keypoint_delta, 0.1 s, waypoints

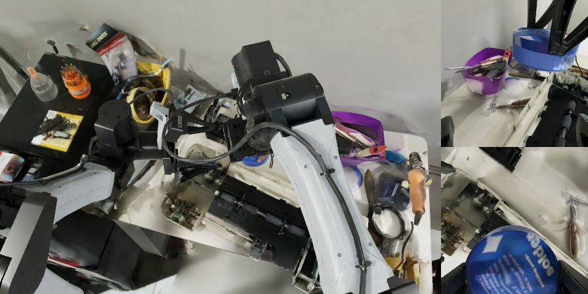R 61 566 300, -6 95 29, 97 -1 22, 66. L -24 620 324, 100 7 5, 6 -10 -99, 91. Camera 816, 0 89 46, 100 0 0

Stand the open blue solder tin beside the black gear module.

R494492497535498508455500492 L535481502478495453519471462
